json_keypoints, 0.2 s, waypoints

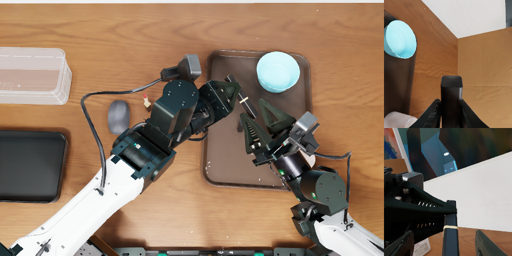R 280 -78 286, 76 58 30, 65 -70 -30, 50. L 326 -40 293, 63 -70 -33, -1 -43 90, 14. Camera 26 42 908, 34 0 -94, 0 -100 0
{"right": {"points": [189.4, -147.8, 250.5, 257.5, -53.7, 296.9, 303.3, -102.6, 275.5]}, "left": {"points": [251.2, 44.5, 332.9, 326.3, -47.4, 308.1, 326.5, -32.7, 277.6]}}

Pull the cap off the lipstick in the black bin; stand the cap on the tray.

{"right": {"points": [189.4, -147.6, 250.6, 258.2, -54.3, 296.7, 302.6, -101.7, 276.0]}, "left": {"points": [246.1, 44.2, 341.3, 323.6, -43.8, 313.6, 324.2, -35.2, 295.5]}}
